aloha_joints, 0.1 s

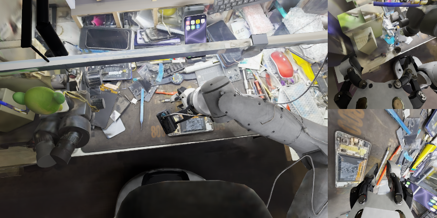R joints -11 -49 17 -110 -36 -50 66, 412 -47 46, 21 39 -90, 83 42 38, 22. L joints -17 51 -16 -125 -24 -33 -63, 250 459 270, 75 -28 -60, -35 -94 0, 120. Camera 203 9 836, 23 -1 -97, -4 -100 0
[-0.291, 0.891, -0.287, -2.187, -0.415, -0.569, -1.092, 1.00, -0.196, -0.858, 0.291, -1.925, -0.630, -0.864, 1.147, 0.18]

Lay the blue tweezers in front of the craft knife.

[-0.291, 0.891, -0.287, -2.187, -0.415, -0.569, -1.092, 1.00, -0.114, -0.938, 0.211, -1.878, -0.673, -0.967, 1.110, 0.19]
